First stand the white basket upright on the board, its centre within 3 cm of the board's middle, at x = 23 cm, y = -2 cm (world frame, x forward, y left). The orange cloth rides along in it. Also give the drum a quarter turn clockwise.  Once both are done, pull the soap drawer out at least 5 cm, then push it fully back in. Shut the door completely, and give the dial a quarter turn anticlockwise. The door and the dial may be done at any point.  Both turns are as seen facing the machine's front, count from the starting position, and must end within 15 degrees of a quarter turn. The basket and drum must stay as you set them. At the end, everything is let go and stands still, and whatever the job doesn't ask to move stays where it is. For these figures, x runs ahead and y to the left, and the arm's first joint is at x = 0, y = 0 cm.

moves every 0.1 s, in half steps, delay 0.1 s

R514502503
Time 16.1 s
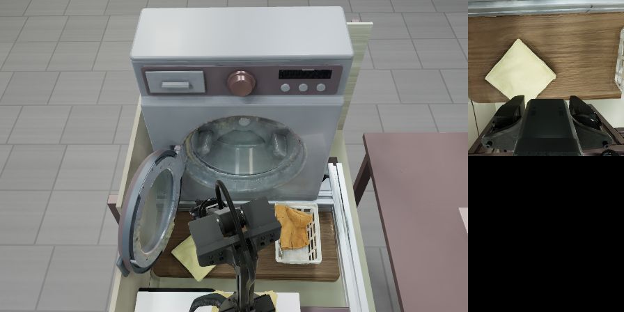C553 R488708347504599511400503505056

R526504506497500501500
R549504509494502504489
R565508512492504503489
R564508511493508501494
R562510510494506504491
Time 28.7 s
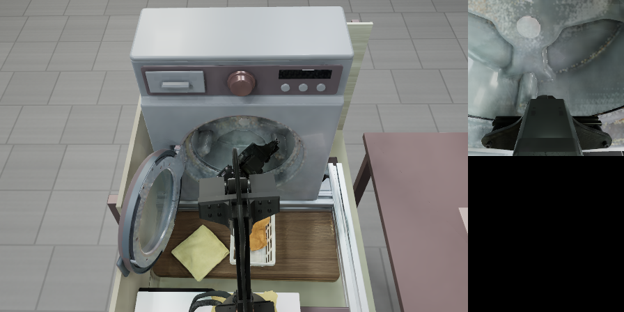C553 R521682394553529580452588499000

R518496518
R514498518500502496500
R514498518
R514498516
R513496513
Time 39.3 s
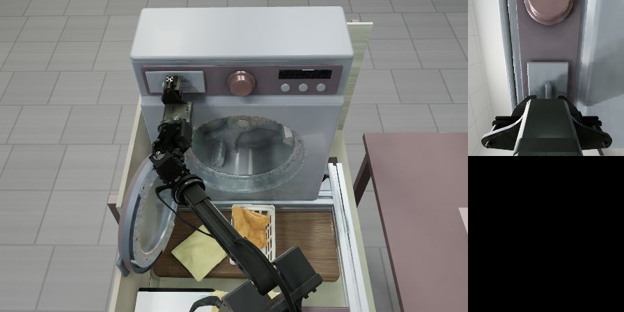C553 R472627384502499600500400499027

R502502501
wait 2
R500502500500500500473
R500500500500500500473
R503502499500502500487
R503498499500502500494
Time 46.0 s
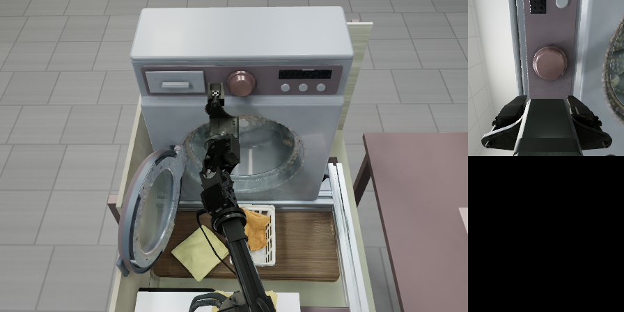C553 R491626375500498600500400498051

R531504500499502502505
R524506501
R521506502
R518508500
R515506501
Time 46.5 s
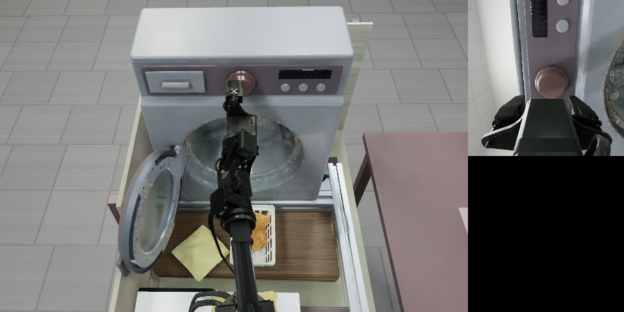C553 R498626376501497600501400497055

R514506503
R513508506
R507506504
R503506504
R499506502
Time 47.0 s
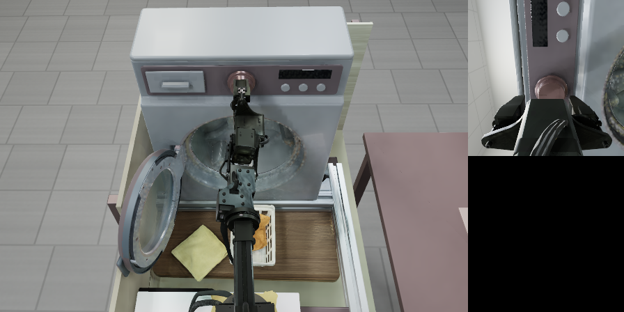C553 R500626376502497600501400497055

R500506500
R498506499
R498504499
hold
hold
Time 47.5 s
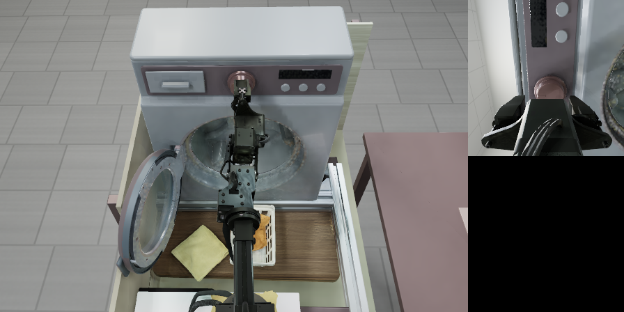C553 R500626376501498600501400498055

hold
R498500508
R498502517
R498504513
R497498510
R498494513504500497500
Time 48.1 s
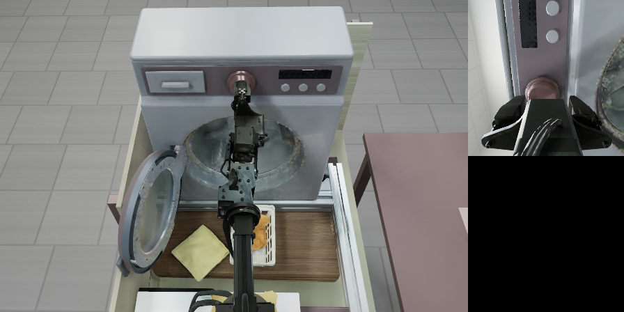C553 R500629378501501600501400501055

R498494517
R498494517
R498494513
R499492511
R499492506502500501479
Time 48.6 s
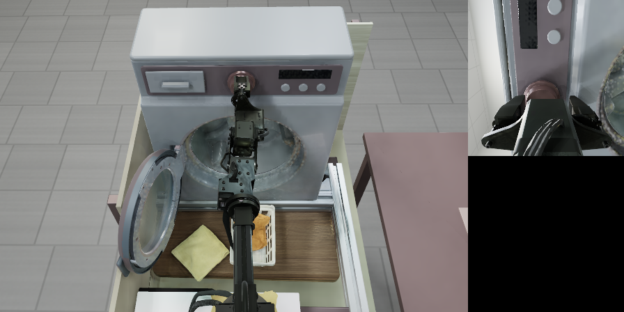C553 R501629382502501600499400501055

R498492504504500502479
R498498504502500501488
R499500502500500500491
R499502502500500500491
R501500503500500500491
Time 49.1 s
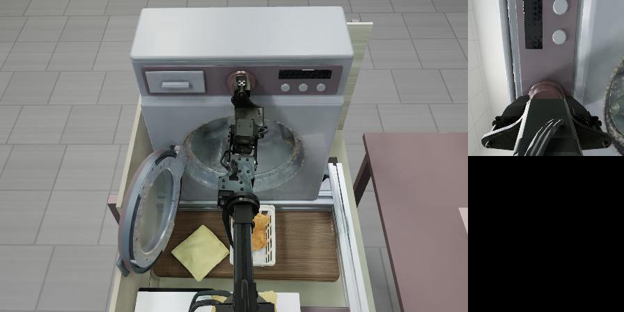C553 R501627382502499600499400499044

R500500504500500464490
R499500502500500428490
R499500502499498411490
R499500502499500402490
R501502503499500393490
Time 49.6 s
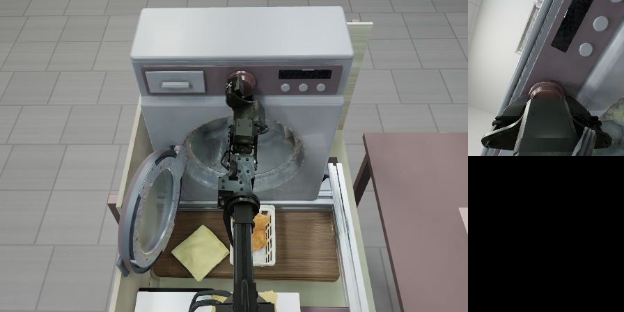C553 R501627382501499600436423500044

R499502502499500399490
R499502502498500401490
R498500504499500417490
R499500502499500444490
R499502502498500468490
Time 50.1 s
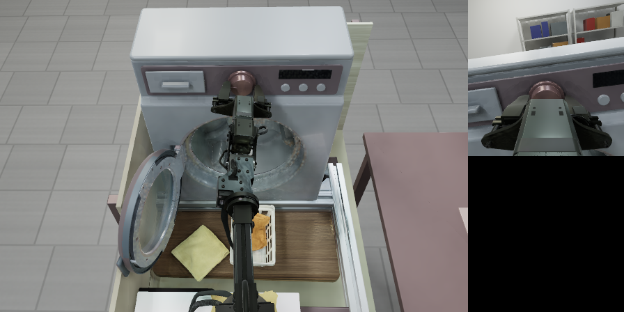C553 R502626382501499600400494501044

R499500502500500487514
R499502502501500498513
R499500502500500500509
hold
hold
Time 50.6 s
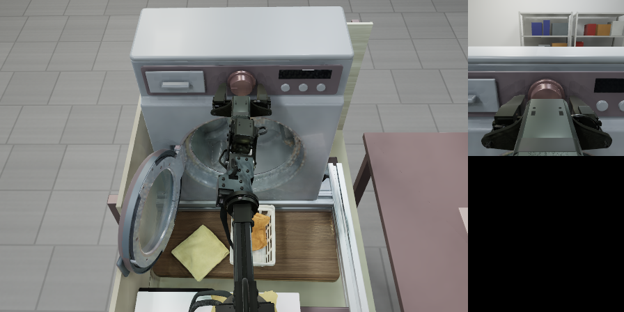C553 R502626382501500600400501501055

R500496500
hold
R499498493
R499498484
R494500471499496502500
R487498458500494500500
R468508464490486497496
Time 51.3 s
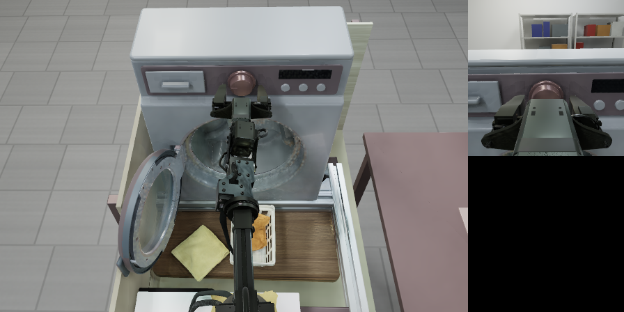C553 R501625378500499600400500500055

R450514475482478500500
R435516483478472500491
R425512485476470499493
R425508481475470497490
R427510477474470494492
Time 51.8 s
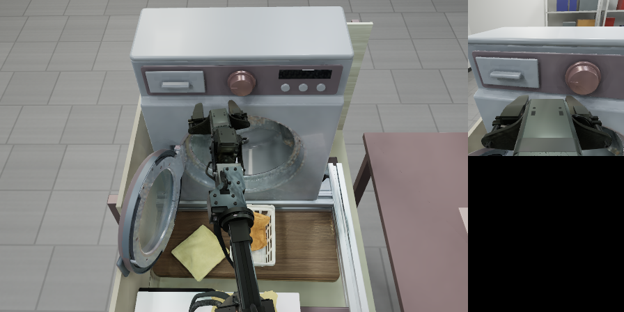C553 R486630373478521595402498478043

R430510470473472491489
R432510466473472491492
R434512461474474489489
R439510457473476487492
R445508448472476484488
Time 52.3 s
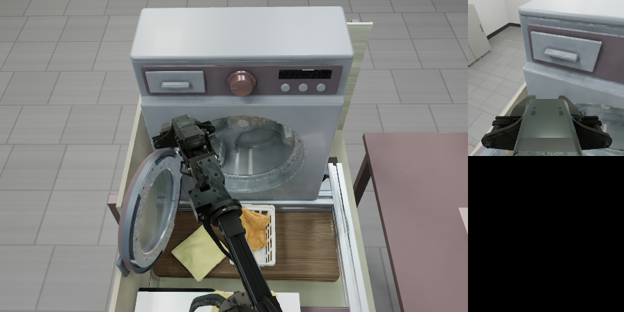C553 R470634365461548579410497458025

R451506445473476482491
R454508448474478480488
R451508454474480480492
R441514471476482481494
R429520485479484483500
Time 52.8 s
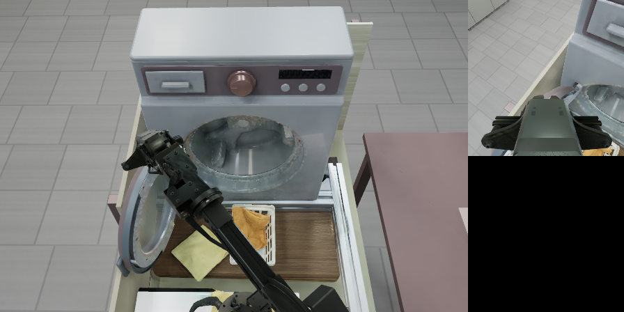C553 R460637354458570558417498444008

R438518494483488485500
R447534494486492484496
R453546492487496485500
R458544490488494488500
R487546485493498492500
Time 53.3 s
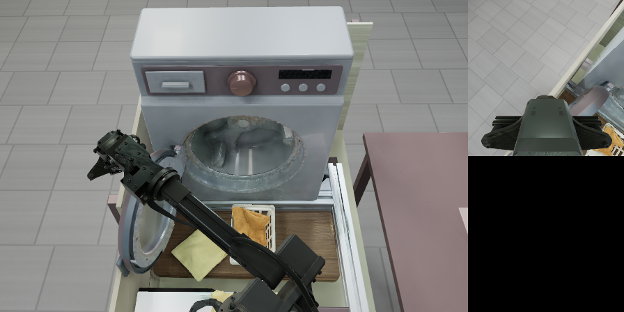C553 R444646352464583542423498437000

R514548480495504493500
R545536477500510496500
R562514477504514500500
R553500484505510503500
R557500488505516503500
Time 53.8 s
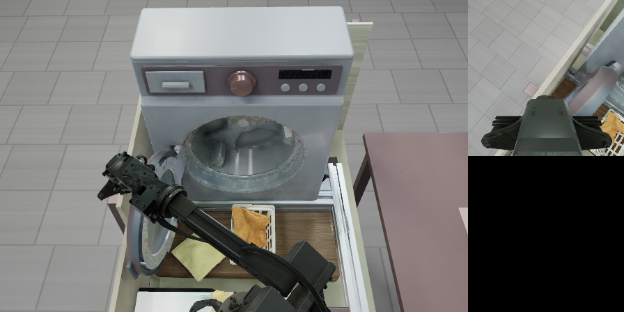C553 R451652347467584542419498441000

R572502491508526502500
R573504492508526502500
R575504497508526502500
R582502505508530502500
R579502508506530501500
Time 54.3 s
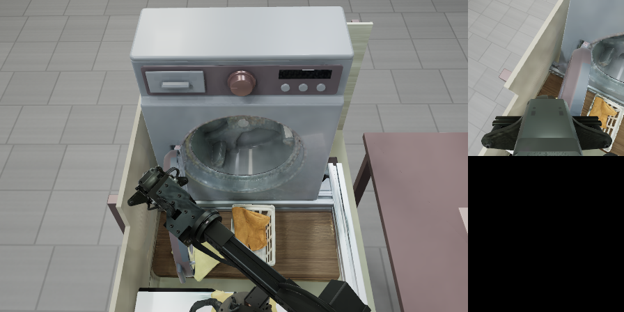C553 R468652345473580554409497458000

R577504516507530499500
R578504523509528500500
R577506525509528500500
R574506534508528502500
R571502542510522503500
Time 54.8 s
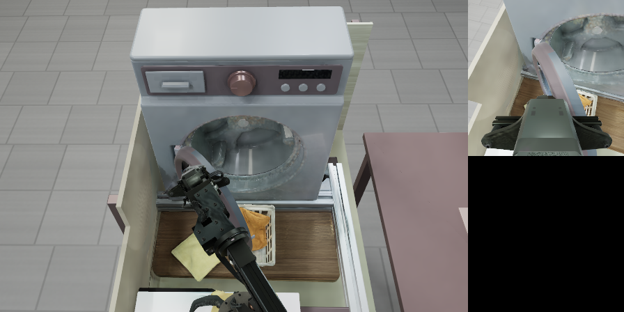C553 R484652350484576563403499476000

R574502545508524502500
R553504528504520500500
R548508535503518499500
R547502550507516499500
R553504555507520499500
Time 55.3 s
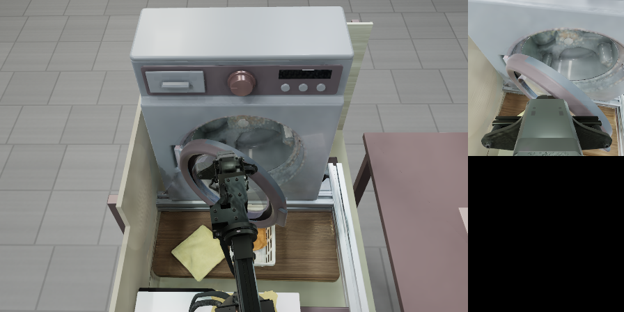C553 R496653360492572569401500489000

R535502533504512500500
R526498528504510500500
R523498534506510501500
R523498536504508500500
R520496528504508500500
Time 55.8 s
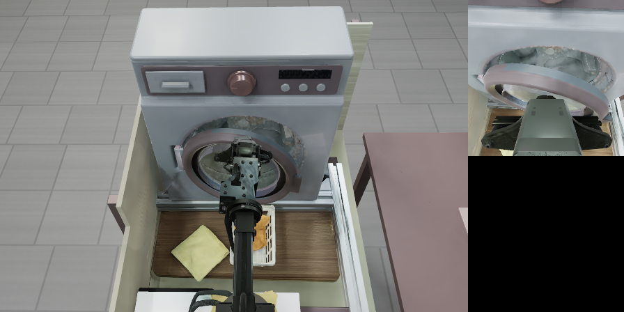C553 R502654368497570572400500496000

R514496525505506498500
R510496521504504500500
R509496518
R509496518503504499500
R508496515503506499500
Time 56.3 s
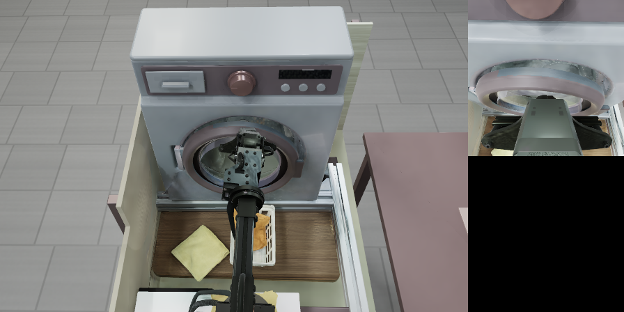C553 R504654372498569573400500498000

R506494514
R506494514
R504494511
R505492509505502498500
R505490507505502498500
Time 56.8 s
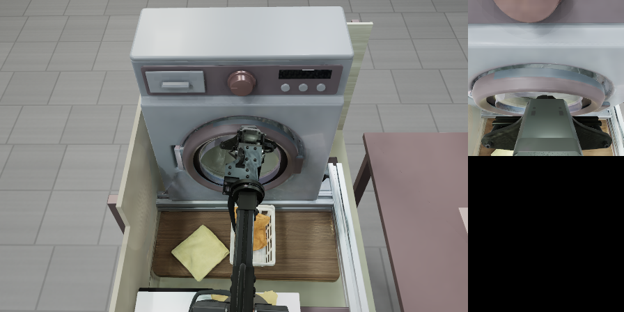C553 R504655374499570572400499500000

R505488507505502498500
R505488509505502498500
R504488506505502498500
R504492506
R502492505
R504492504
R502492505
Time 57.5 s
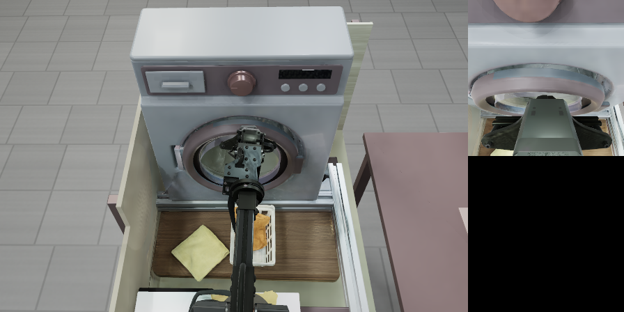C553 R504655374499570572400499500000

R502486496504500500514
R504482487505500498508
R502470470504502500522
R503456453504502500517
R502452445503500499532
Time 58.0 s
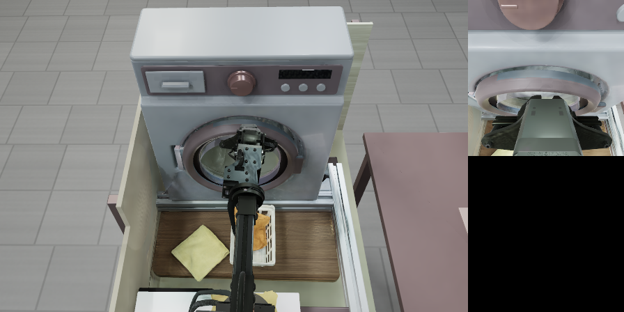C553 R505650371500567574400500500020

R500462446497500501524
R500472460497500501520
R501482471498500499510
R500496482496500500505
R499502488
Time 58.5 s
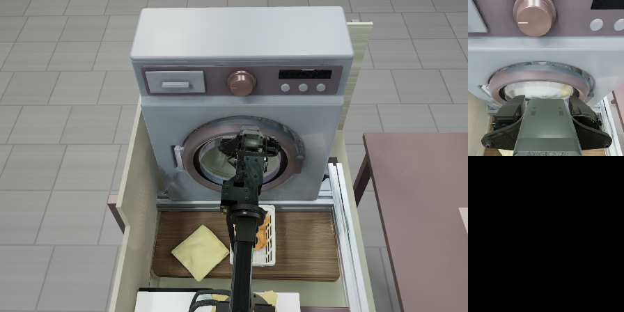C553 R505641363500565576400500501056

R498506490
R499506493
R500508491
R500508491
R499506493
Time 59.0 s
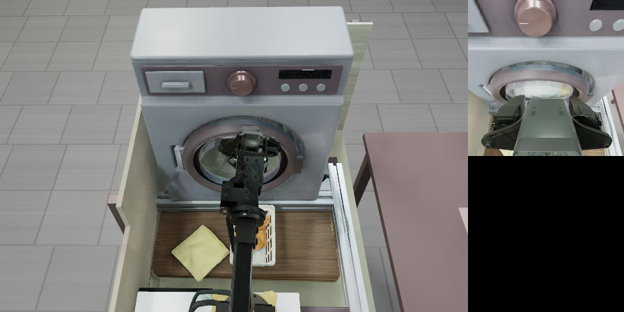C553 R505641362500566575400499500056

R499506497
R499506497
hold
hold
hold
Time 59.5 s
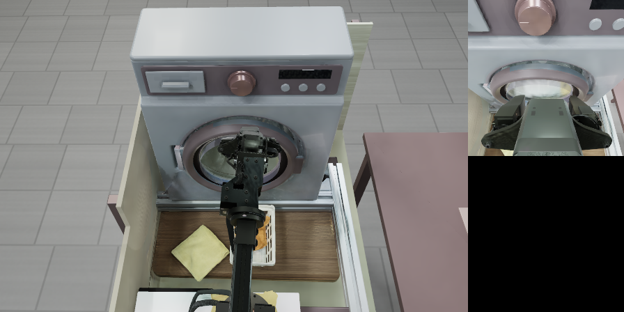C553 R505641362500566575400499500056

hold
hold
hold
hold
hold
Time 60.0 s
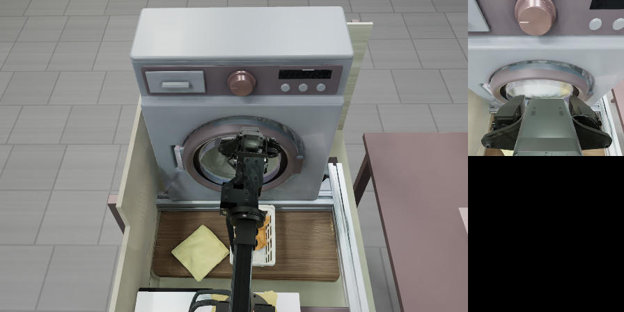C553 R505641362500566575400499500056

hold
hold
hold
hold
hold
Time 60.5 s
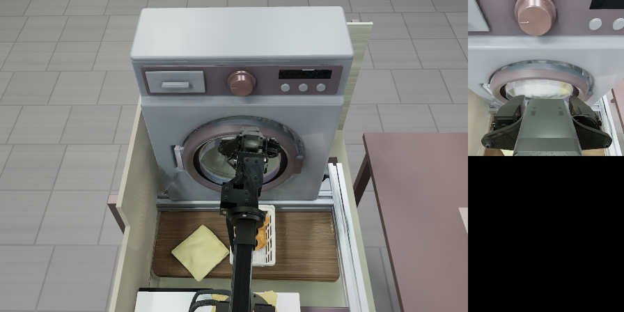C553 R505641362500566575400500500056

done
